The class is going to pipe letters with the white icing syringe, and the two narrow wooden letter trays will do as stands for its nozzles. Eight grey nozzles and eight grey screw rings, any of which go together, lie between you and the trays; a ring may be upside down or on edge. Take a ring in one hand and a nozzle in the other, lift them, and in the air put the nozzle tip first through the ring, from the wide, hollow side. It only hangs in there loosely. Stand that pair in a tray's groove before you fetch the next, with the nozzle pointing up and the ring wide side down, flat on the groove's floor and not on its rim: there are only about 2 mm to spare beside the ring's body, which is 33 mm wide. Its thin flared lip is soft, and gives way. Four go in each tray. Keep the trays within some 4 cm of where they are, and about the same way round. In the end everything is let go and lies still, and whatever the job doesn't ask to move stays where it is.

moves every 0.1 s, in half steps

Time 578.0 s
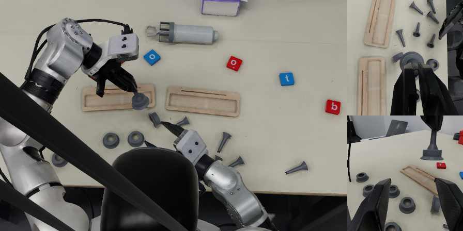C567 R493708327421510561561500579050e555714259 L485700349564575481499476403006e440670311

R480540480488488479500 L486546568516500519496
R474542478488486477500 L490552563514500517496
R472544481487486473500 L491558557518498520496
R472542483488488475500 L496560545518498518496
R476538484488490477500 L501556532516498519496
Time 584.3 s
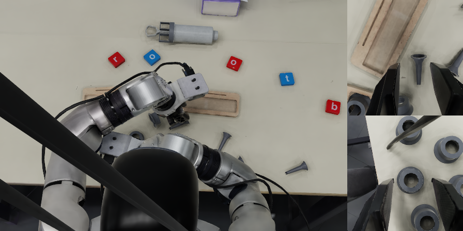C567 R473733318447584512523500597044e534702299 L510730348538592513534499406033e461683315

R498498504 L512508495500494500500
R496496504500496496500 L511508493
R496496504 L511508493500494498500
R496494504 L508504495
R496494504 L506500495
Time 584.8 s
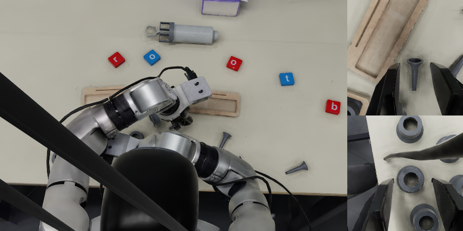C567 R473733318449585510521501598044e534701300 L511732347538592514538499407033e462686314

R498494504 L504496498
R498496504 L504498498
R498496504 L504498498
R500496504 L504498496
L504498498
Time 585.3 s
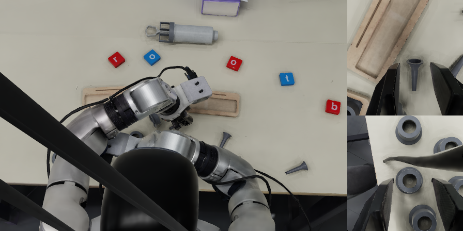C567 R473733319449585511521500598043e533701301 L512732347538591515538499407033e462686314

hold
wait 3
R498510498 L500510500
R498520498 L502520500
R498524496 L502524502
R500526498 L500522504
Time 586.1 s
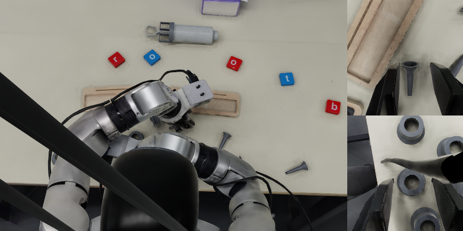C567 R472735318448585510520501598043e534701300 L513735346539591513537497407033e463687314

R500522498 L497520506
R500522500 L497520506502502502500
R500520500e510496503 L499518506
R500520498e511494505 L499518506
R499514492 L498512504
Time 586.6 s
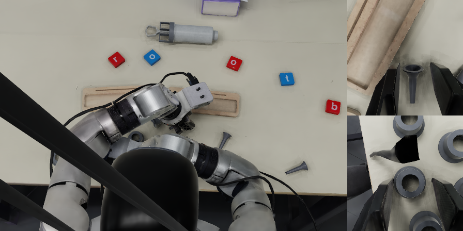C567 R472739319449585511521500598043e535701300 L513738347539591513537498407033e463688313

R497508494 L496506504
R500504498 L496504502
L496504502
L496502502
L498502504
L498502502
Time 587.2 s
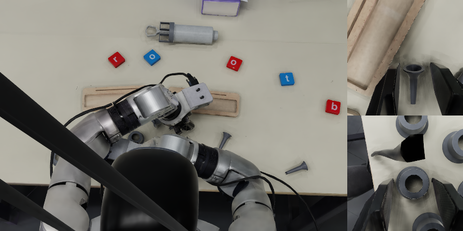C567 R472739318448585511521500598043e536701300 L513739347539591513537498407033e463688313

hold
hold
hold
hold
R500500500498500502477 L500500500500500500477
R500500500500500502477 L500500500500500500477
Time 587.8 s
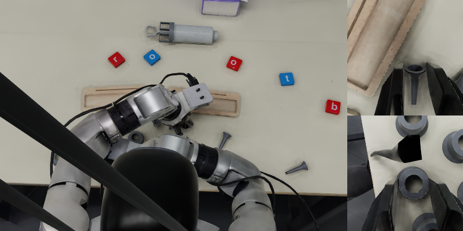C567 R472739318448585511521500598032e536701300 L513739347538591514536498407022e463689313

R500500500500500500487 L500500500500500500488
R500500500500500500489 L500500500500500500491
R500500500500500500489 L500500500500500500491
R500500500500500500489 L500500500500500500491
R510474495502502502490 L497472508502504502490
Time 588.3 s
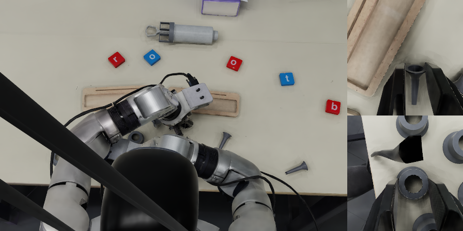C567 R472739318448585511521500598032e537702299 L512738347538591514536499407021e463688314

R519450490505504506490 L493446515504508504490
R536448480510508517490 L486446525509522509490
R552462477514514525490 L481464528513532513490
R560472480519512526490 L475480529517538514490
R553468485519506528490e610492453 L472484525519540514490
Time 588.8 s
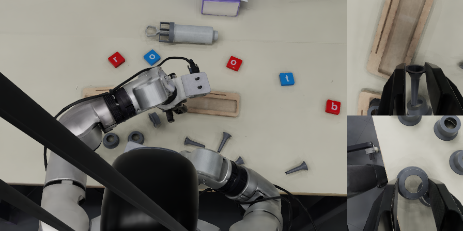C567 R483732314440577522529496596032e548706291 L509729353535593515517509402021e461679316

R548468495517502527490e613468461 L475486514521540514490
R537470490511498527490 L476486506523540514490
R531472493508494525490 L478486498525540514490
R535470505510494521490 L481486494525540514490
R535470513510494517490 L485486491525540514490
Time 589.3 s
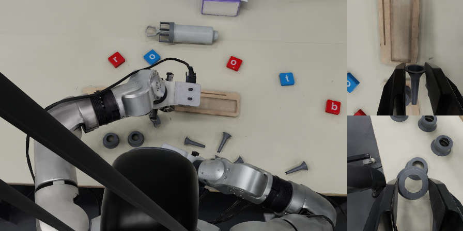C567 R495728314429566527530494595032e568698281 L504727353530593521486526404021e454675316

R538470518508494517490 L485486489527540511490
R538472522505494514490 L485486487527538511490
R541476528505496510490 L487486487529538513490
R537476529503496508490 L489486487529538513490
R539480528501496506490 L489486487529536513490
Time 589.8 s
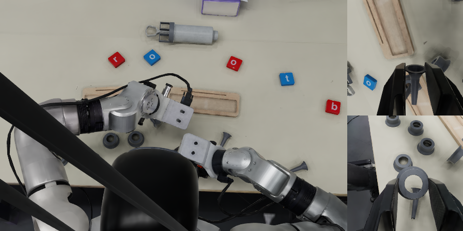C567 R503722318423559524526494596032e575691275 L500725349528591530456540420021e447671314

R537480531498496504490 L491486487529536513490
R537480529496494502490 L493486487529536513490
R535480531494494501490 L491488489530534515490
R533480531492496499490 L493490489532534515490
R529480529492498497490 L495490490532534517490
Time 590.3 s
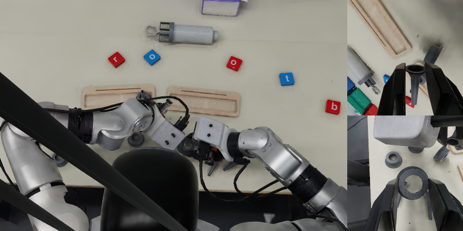C567 R509718324421559517520498598032e575688278 L498723345528587541432548445021e443667313

R527482530489498495490 L495490490532532517490
R525482530487498493490 L497490492532532517490e496492498
R521484528485498493490 L497490494532530517490
R516488525481500492490 L499490494532530519490
R514488525479500492490 L499490494530530521490
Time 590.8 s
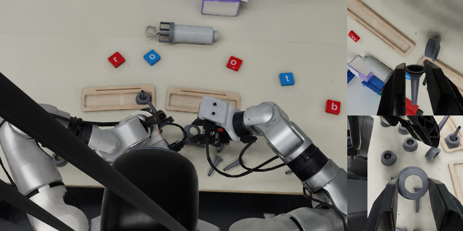C567 R512714329423564509516506598032e573684285 L498721341528580553415546475021e444664312

R510486525477502490490 L503492492530530521490
R506486525477502488490 L505494493530530521490
R502486524477504486490 L507496493530528521490
R500488524477504486490 L507494493530528523490
R496486524474506484490 L509494493530528523490
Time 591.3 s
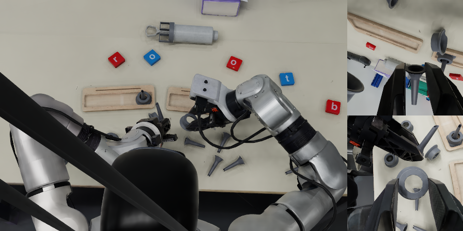C567 R510710334429570496515521597032e567679296 L501720337529573562406532506021e450661314

R493484527474508484490 L509494493529526525490
R490486525472510485490 L511498493526524524490
R490488523474510484490 L510498495524520522490e531504505
R494490521481510488490 L508498499520516516490e517508504
R496490518485508489490 L508496501515514515490
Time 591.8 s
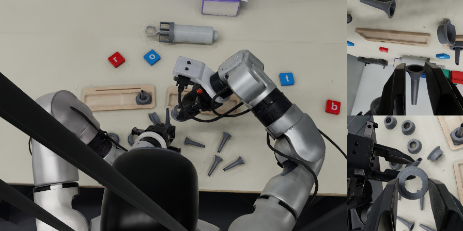C567 R505707338436575484520536591032e557673305 L504720334529566569405514527021e458660316

R496490517487508491490 L508498499513512513490
R496488517489508493490 L506498499511508511490
R497490514491508493490 L506500501511506509490
R495488515491506493490 L506498503511506509490e502510502
R493488515491506493490 L506498503511508509490e496510502
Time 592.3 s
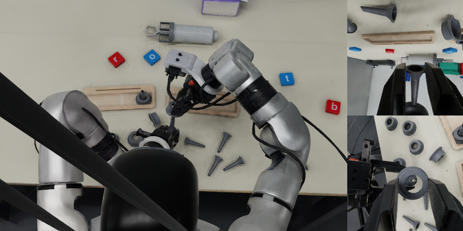C567 R502706339440577479523542587032e550670309 L505721333529564571406504535021e461660316

R499490512496506496490 L504496504507506505490
R507494511500506498490 L504496504
R507494507 L500498504
R505494508 L500498504
R505494508 L500498504
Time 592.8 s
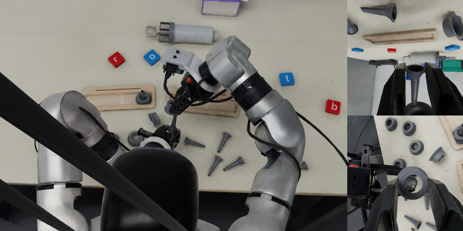C567 R502705340441577478525544586032e548669309 L506720332530563571407501537021e461661316

R505494508 L500498504
R505494508 L500500504
R503494506
R500496504
hold
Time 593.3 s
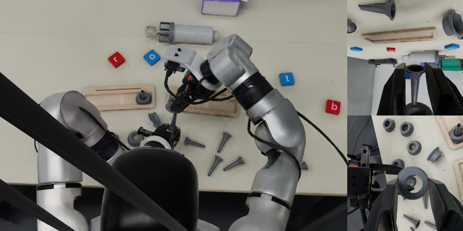C567 R503705341441578479526543586032e548668309 L506720333529563572407501537021e460660316

hold
hold
L498494502
L495488507
L497476510
L499472512
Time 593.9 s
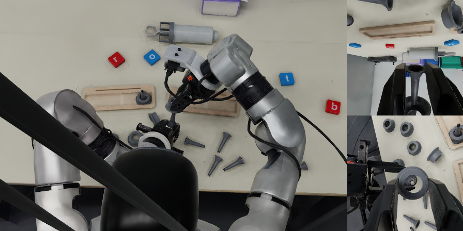C567 R503705341440578479526543586032e548668309 L506717335530562573407502537021e459658315

L503466514
L505464514e477472488
L503478508e483484492
L502492502
hold
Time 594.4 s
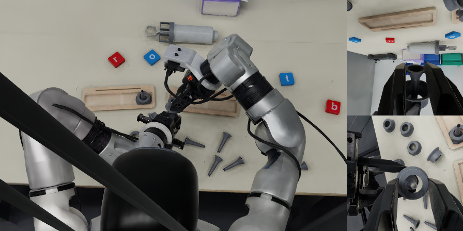C567 R502705341441578479526543586032e548668309 L506712337530563572407502537021e455654313

hold
R500500500500500500514
R500500500500500500508
hold
hold
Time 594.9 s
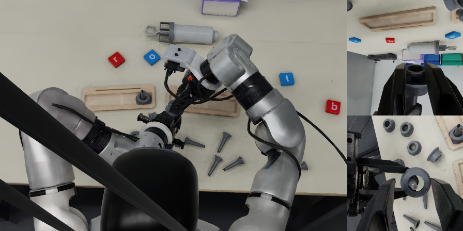C567 R502705341441578479526543586040e548668309 L506712337530563572407501537021e455653313

hold
hold
R500496502498500500500
R500490504
R502494504
R504500502
